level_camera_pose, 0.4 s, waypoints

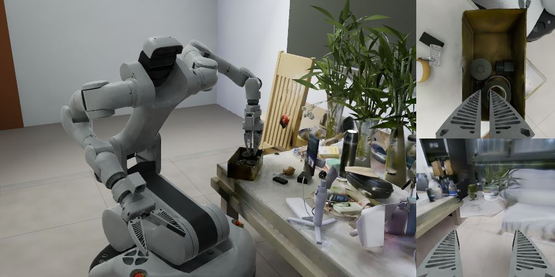R -121 672 997, 62 38 -69, -75 0 -67, 119. L 219 774 1919, 1 99 -12, -95 5 31, 14. Base. Camera 846, 0 34 94, 100 0 0
R470668499562538431425500433119 L555694730501599488405505531014 B500500500

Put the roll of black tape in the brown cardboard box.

L555696730501599488405505531009
